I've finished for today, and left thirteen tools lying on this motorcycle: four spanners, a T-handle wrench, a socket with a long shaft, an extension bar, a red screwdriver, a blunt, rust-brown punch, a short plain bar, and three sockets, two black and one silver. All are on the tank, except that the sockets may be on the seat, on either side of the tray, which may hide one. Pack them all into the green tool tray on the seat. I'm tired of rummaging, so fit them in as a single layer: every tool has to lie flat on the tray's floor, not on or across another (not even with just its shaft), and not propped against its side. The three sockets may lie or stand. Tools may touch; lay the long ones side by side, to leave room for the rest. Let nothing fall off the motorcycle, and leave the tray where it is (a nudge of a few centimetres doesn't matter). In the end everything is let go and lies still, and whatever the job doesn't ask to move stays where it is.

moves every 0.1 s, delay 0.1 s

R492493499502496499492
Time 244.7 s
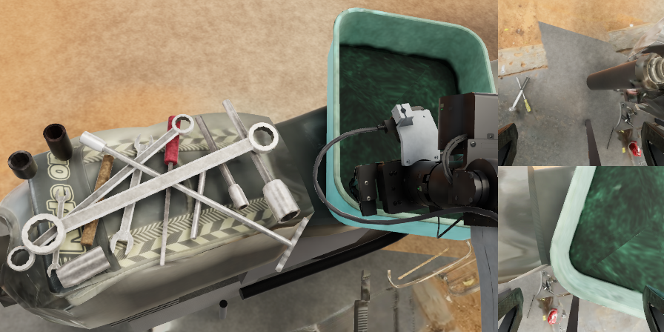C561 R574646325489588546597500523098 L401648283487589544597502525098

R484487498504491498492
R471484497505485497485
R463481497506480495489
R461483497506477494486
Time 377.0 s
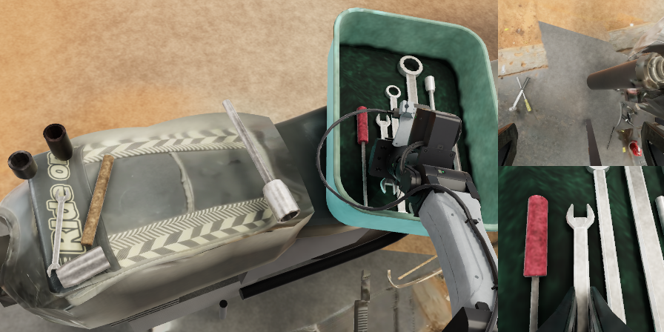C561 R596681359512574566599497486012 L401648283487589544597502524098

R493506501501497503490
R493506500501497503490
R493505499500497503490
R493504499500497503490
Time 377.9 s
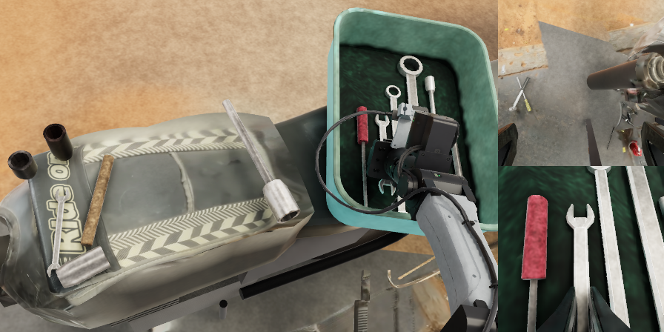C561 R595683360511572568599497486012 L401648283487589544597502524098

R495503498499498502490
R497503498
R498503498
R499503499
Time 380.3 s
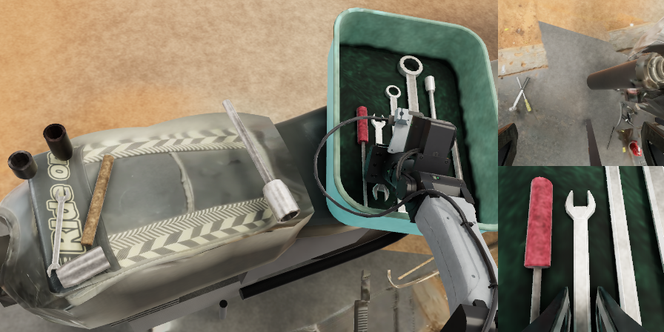C561 R594685358508575566599499488024 L401648283487589544597502524098

R501482503
R501471502
R500451502504500499500
R500433503506500499500
R501415507510498499500
R502425510513498498500
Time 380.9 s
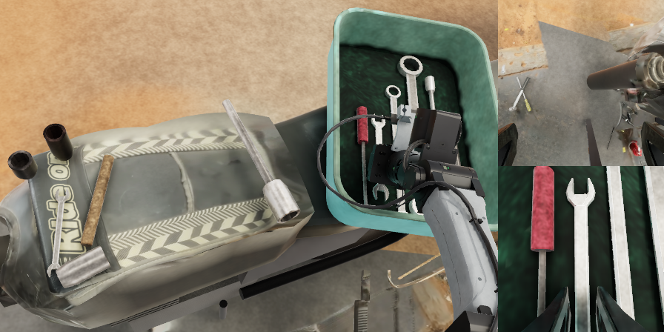C561 R593680354507581559599500489024 L401648283487589544597502524098

R501425508512496498500
R497426500508493499505
R493416501508491499505
R481423499507489499507
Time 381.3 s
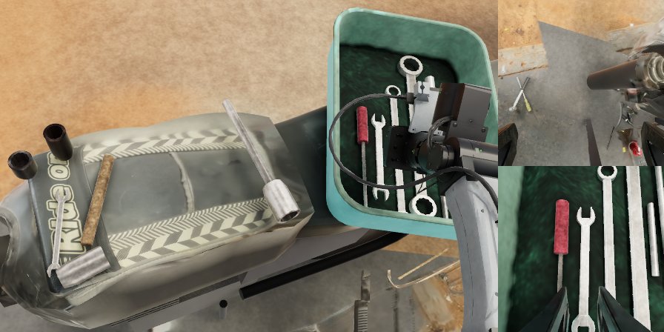C561 R592662353504581559600500494027 L401648283487589544597502524098

R470435496505488499500
R462451494505488499506
R457460495506487500500
R463468495505490500500
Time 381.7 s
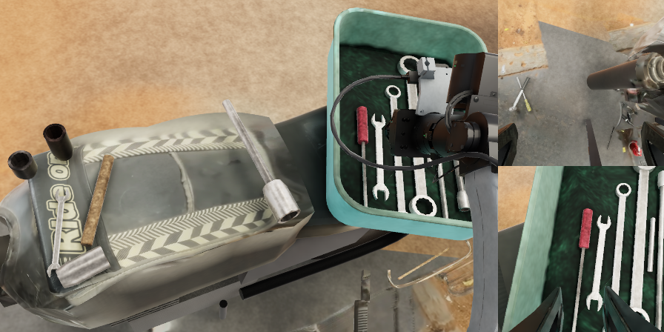C561 R583648349497582557600500506036 L401648283487589544597502524098

R463472494504491500500
R461475493504491500500
R463478493504492500500
R464480493504493500500
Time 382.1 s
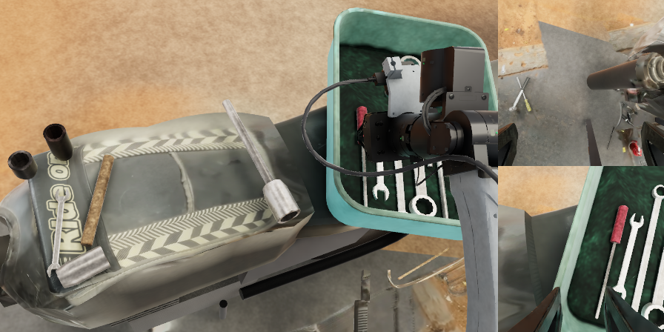C561 R570645344488584553598501521036 L401648283487589544597502524098

R463481492504494500500
R466482493504496500500
R465483492504497501500
R465483492504497501500
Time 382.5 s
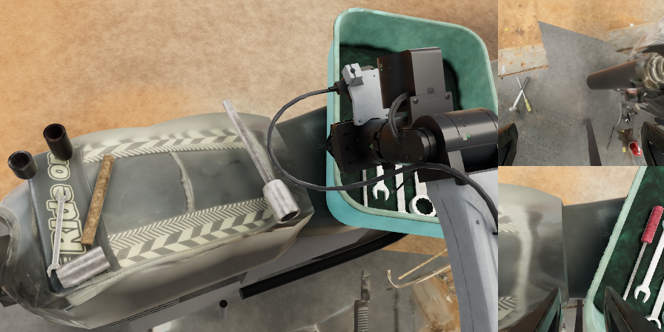C561 R557644339484586548595500532036 L401648283487589544597502524098

R466484492504497501500
R467484493505498501500
R469485493505499501500
R473485494505500502500
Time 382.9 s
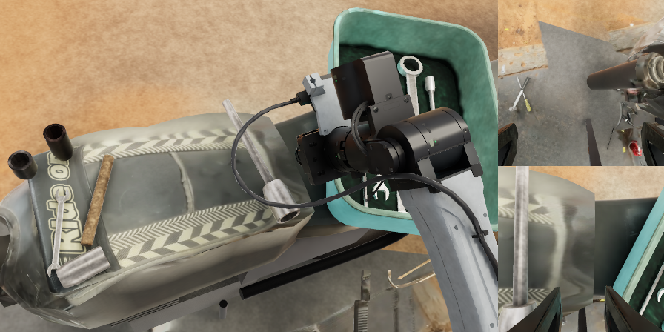C561 R545645334481588544591500540036 L401648283487589544597502524098

R479485497505502502500
R483485498505503502500
R485485499506503503500
R488485500506504503500
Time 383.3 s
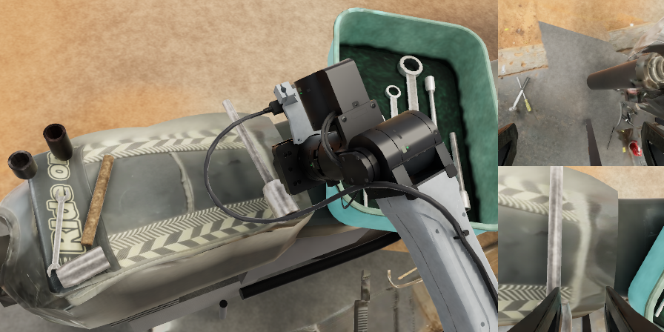C561 R538646331480589542590499544036 L401648283487589544597502524098

R490485500506504503500
R491486501506504503500
R491487501506503503500
R491488502506503503500
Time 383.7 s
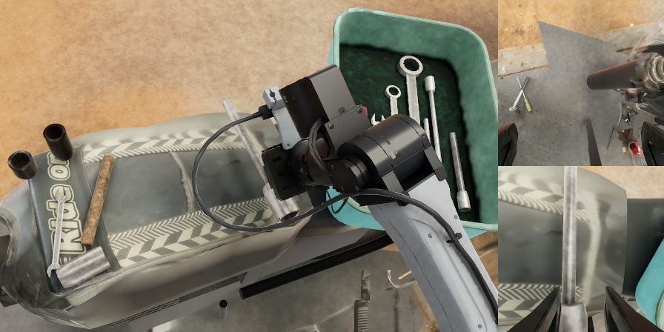C561 R535646329480588542590499544036 L401648283487589544597502524098

R491488502506503503500
R493488503505503503500
R496489504505503503500
R497489505505503503500
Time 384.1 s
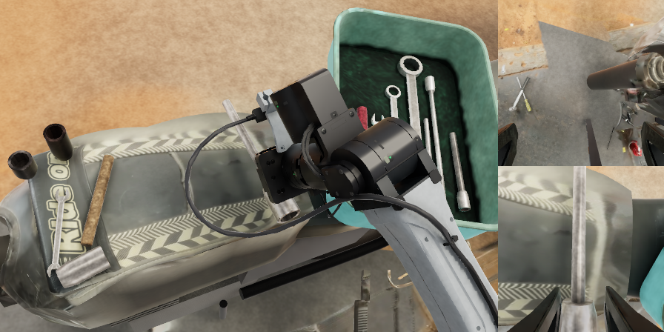C561 R533646328480588542590499544036 L401648283487589544597502524098

R497488505505503503500
R497488505505503503500
R498488505505503503500
R498489504505502502500
R499490503504502502500
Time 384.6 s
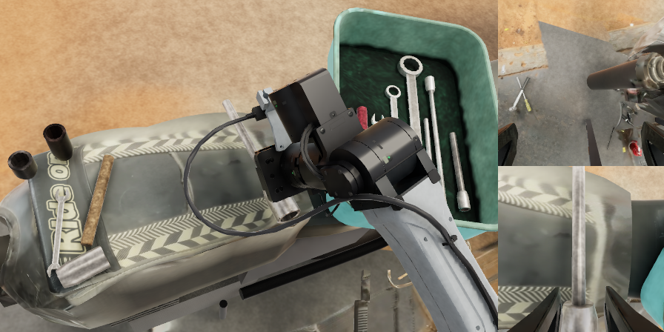C561 R532646329480588544591499542036 L401648283487589544597502524098

R499491501503501502500
R500493501
R500495500
R500497500
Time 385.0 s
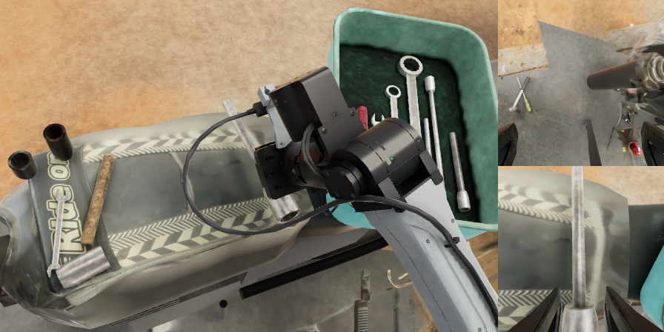C561 R532644330480586546591500541036 L401648283487589544597502524098

R500498499
hold
hold
R497507503
R495516506
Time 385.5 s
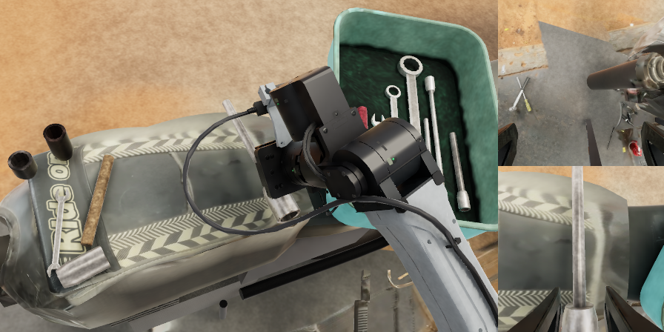C561 R532643330479586547591500541036 L401648283487589544597502524098

R496527504
R499534499497500497500
R501530496497500498500
R503524494
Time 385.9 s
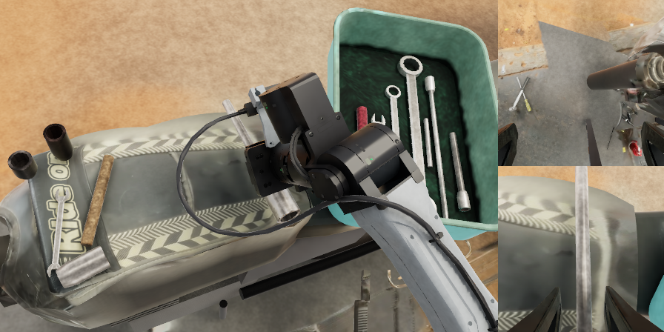C561 R529650333478585548591500541036 L401648283487589544597502524098

R504519494
R504516494
R504513495
R504510495
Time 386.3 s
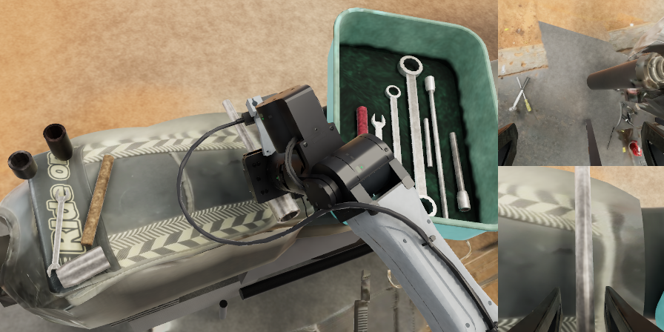C561 R529654333478585548591500541036 L401648283487589544597502524098

R504507495499500498464
R504506495499500499464
R503506495499500499487
R503506495498500499487
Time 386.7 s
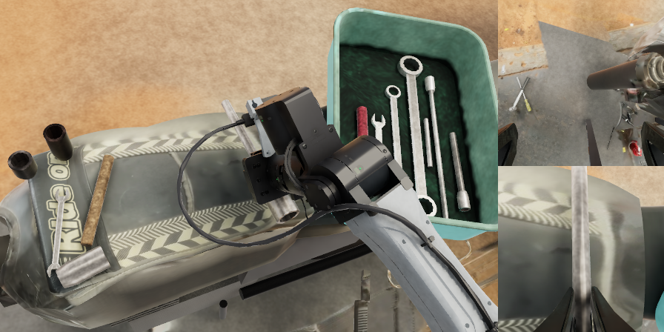C561 R529655333479585548591500541015 L401648283487589544597502524098

R502506496498500499487
R502500497
R501494497
R504482499
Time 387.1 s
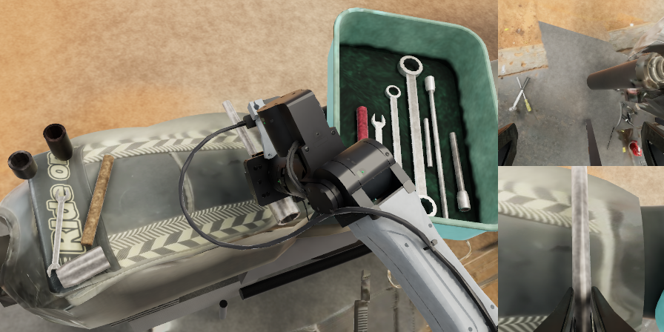C561 R530655332479585548591500541015 L401648283487589544597502524098

R505469503
R501473507
R496478511504499503490
R498484509504499503490
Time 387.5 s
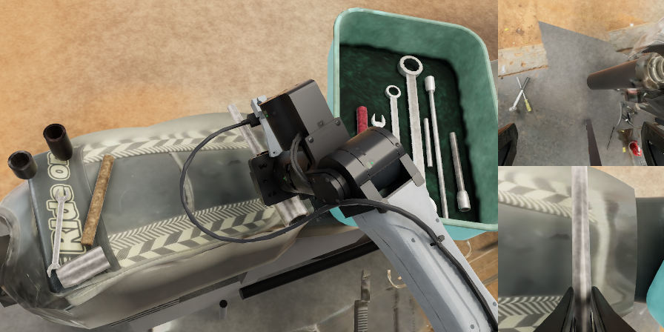C561 R532651330481588544591499541015 L401648283487589544597502524098

R499487508503499502490
R499486508504500502490
R499486508504500502490
R499488507504500502490
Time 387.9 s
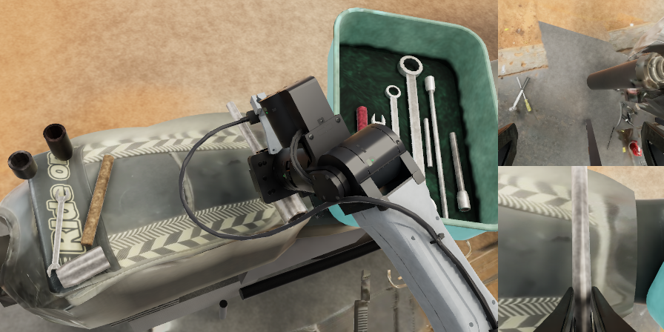C561 R531650330481587545591499541015 L401648283487589544597502524098

R500492505
R499496503
R499498502
hold
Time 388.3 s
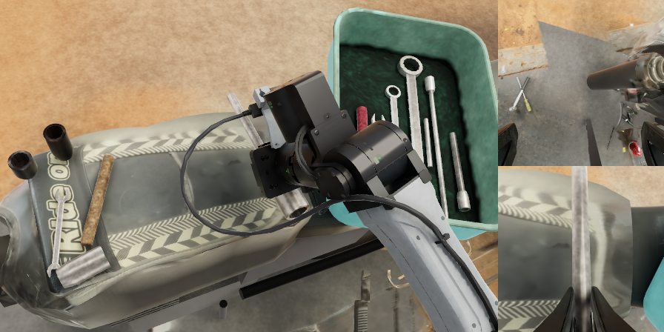C561 R531647332480586547591499541015 L401648283487589544597502524098

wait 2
R510497505500502502490
R521496508499504503490
R532494512498507506490
R536493512498508508490
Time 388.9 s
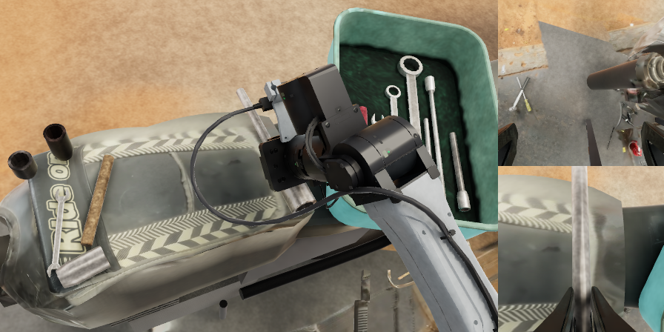C561 R536647335480586547593501537015 L401648283487589544597502524098

R531494508498506508490
R529494506498507509490
R529493506498508511490
R526492505499507511490
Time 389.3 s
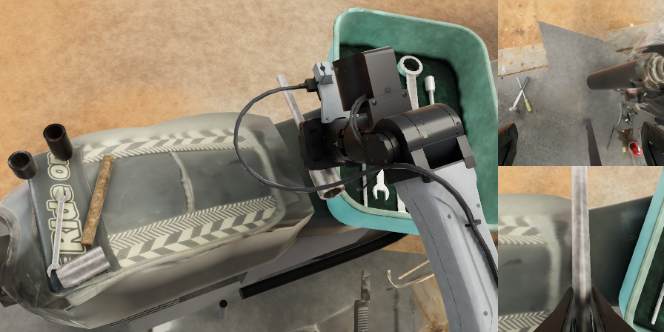C561 R549646341480586548596508525015 L401648283487589544597502524098

R527493505499508512490
R527494506499509514490
R521494506499507512490
R522496508500508513490
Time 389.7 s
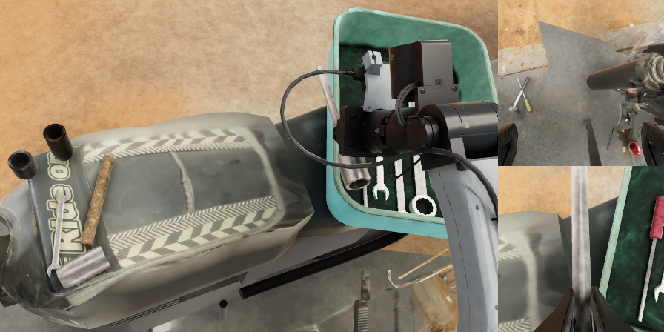C561 R561645345478584550598518511015 L401648283487589544597502524098

R523499511500509514490
R522503510500508514490
R518517508499509514490
R513529506499508515490
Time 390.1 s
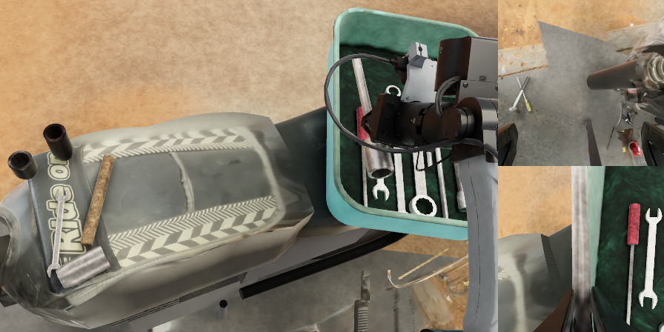C561 R572643350477580555596527501015 L401648283487589544597502524098

R508534499496507514490
R501535491496506512490
R493532490500505510490
R490532487500504510490
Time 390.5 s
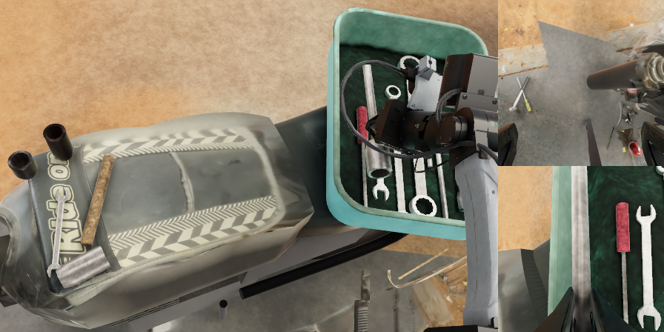C561 R578656355475579557593535493015 L401648283487589544597502524098

R490535485498502508490
R491537487498501507490
R492534488498500506490
R492531488498500505490
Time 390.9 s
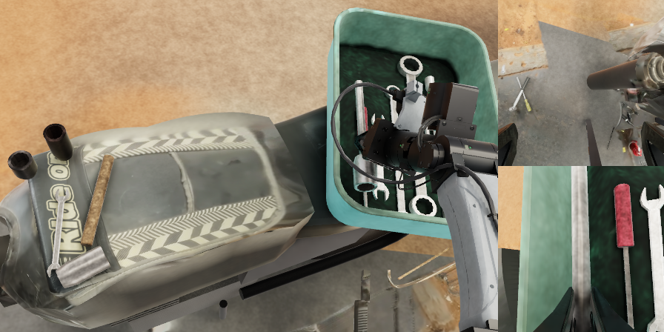C561 R577668354474578557592538490015 L401648283487589544597502524098

R492524488499500505490
R492519488500500505490
R492515488500500505490
R492509489500500505490
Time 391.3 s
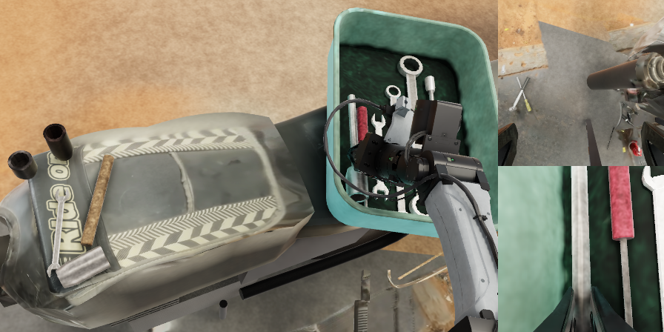C561 R577677354474578557592538490015 L401648283487589544597502524098

R492508490500500505490
R493507490500500505490
R492508489499500505490
R492508489499500505490
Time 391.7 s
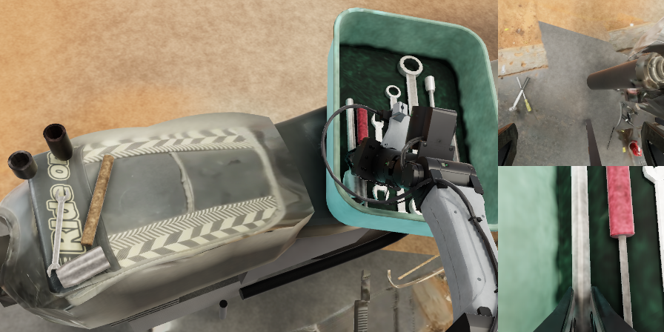C561 R577680353474578557592538490015 L401648283487589544597502524098

R493508490500500504490
R493508490500500504490
R493506490499499504490
R493503490499499504490
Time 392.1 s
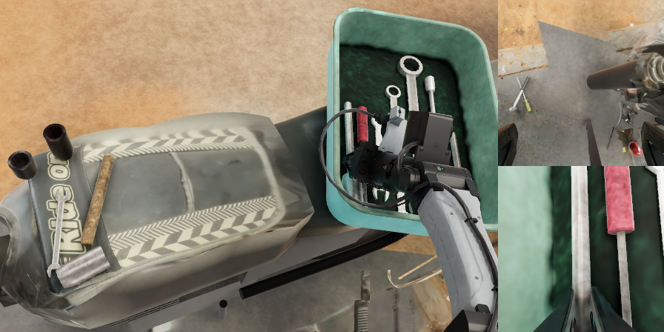C561 R577683353474578557592538490015 L401648283487589544597502524098

R493501490499499504490
R493501490499500504490
R493501491500500504490
R493501491499499504490
R493500492500499504490
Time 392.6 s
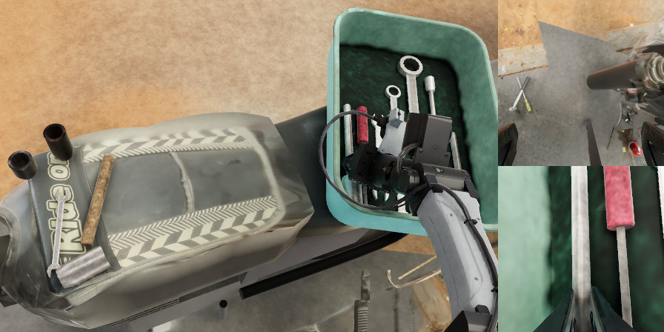C561 R577683352473578557592539489015 L401648283487589544597502524098

R495499495500500503490
R497500496
R498499499
hold
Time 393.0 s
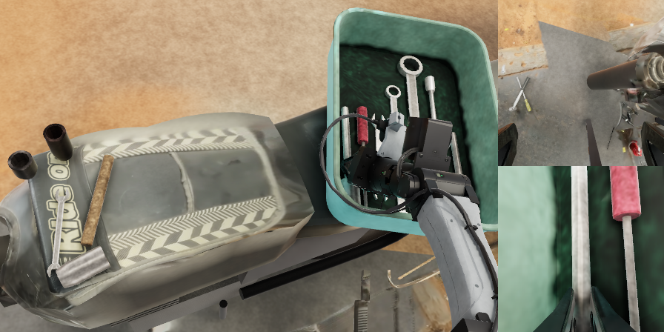C561 R576683351471577557590541490015 L401648283487589544597502524098

hold
hold
R500501500500499500514
R500500500500499500512
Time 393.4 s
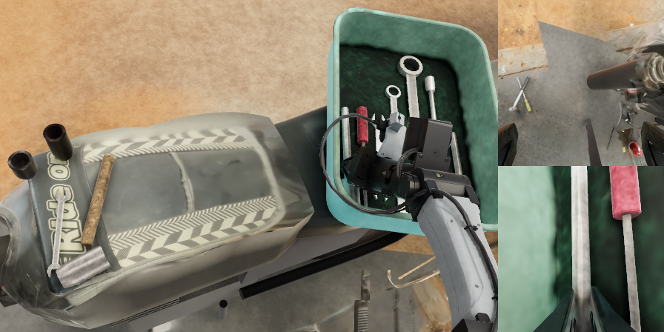C561 R575683351471577557590542489015 L401648283487589544597502524098

R500500500500499500510
R502505500
R502507500
R502507500
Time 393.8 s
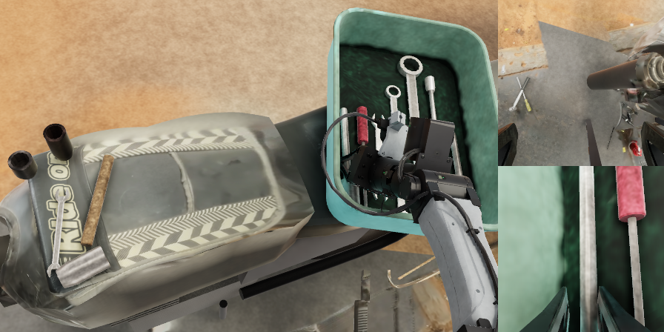C561 R575681351470576558590543491026 L401648283487589544597502524098

R505495498
R508483497
R513462496
R516445498502498498500
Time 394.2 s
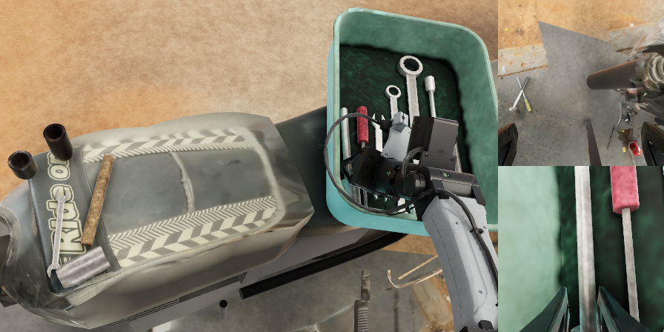C561 R576679349470578555589543488026 L401648283487589544597502524098

R516437496504492496500
R515435496506485495500
R503440493506479494513
R492446490506475493513
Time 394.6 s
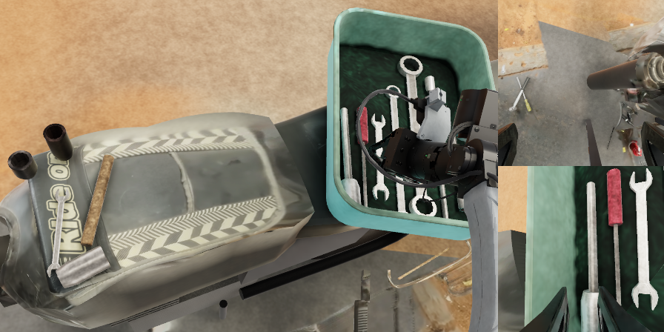C561 R581658345468578553591541493029 L401648283487589544597502524098

R478459487506473493514
R471469488507474493508
R473482490505479494500
R467490489504478495507
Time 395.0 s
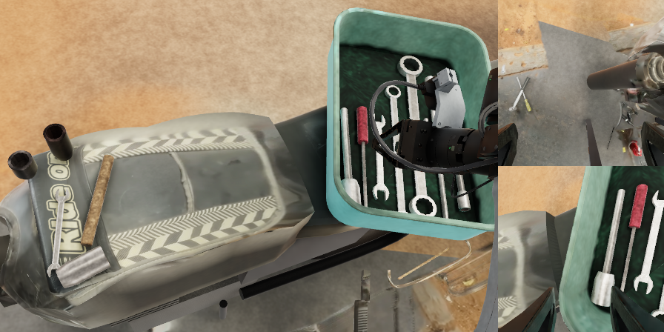C561 R576644340461578549592536516046 L401648283487589544597502524098

R463493487504478495507
R468494488504481496500
R467493486505480496500
R464492482506479495500
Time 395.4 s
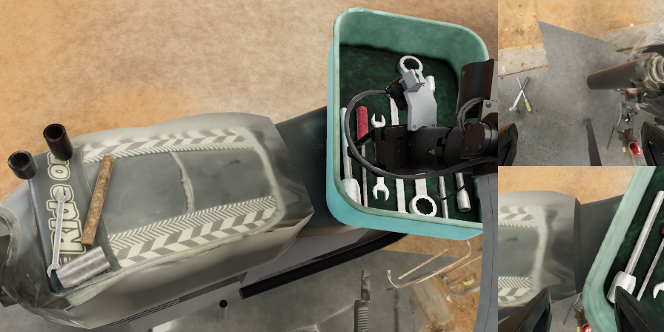C561 R566643336455578542588532535053 L401648283487589544597502524098

R470491484506482496500
R469492483506482496500
R466495482506479496500
R472496485505483497500
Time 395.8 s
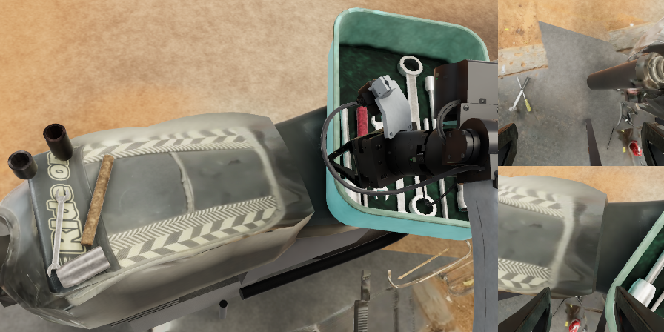C561 R556642332449578537580527553053 L401648283487589544597502524098

R472497484505482497500
R468498482506480497500
R461498478507476497500
R460499478507475497500
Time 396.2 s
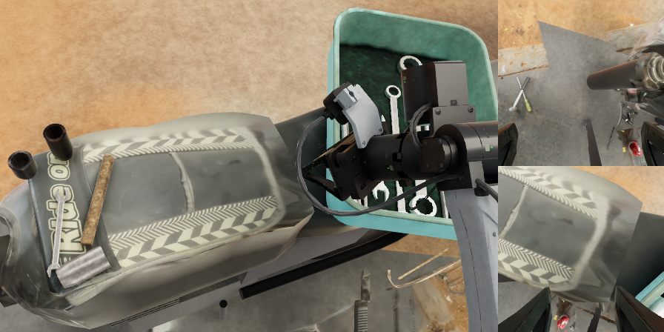C561 R546641327445577531569522569053 L401648283487589544597502524098

R460500479507474498500
R460501480507474498500
R459501481508473499500
R458501483508473499500
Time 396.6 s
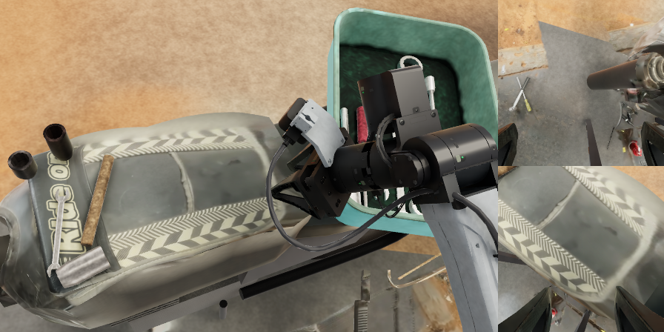C561 R533640320439577521548515586053 L401648283487589544597502524098

R458502484507473499500
R457502485507474500500
R456500484507474501500
R455498483507474502500
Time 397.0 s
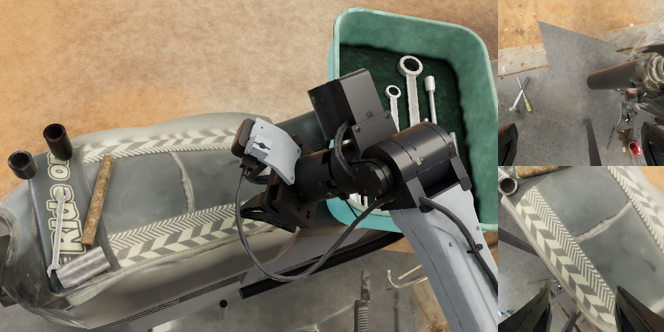C561 R520641313435576509523508597053 L401648283487589544597502524098

R469499489506481502500
R469500489505482502500
R465499487506480502500
R468500488504482502500
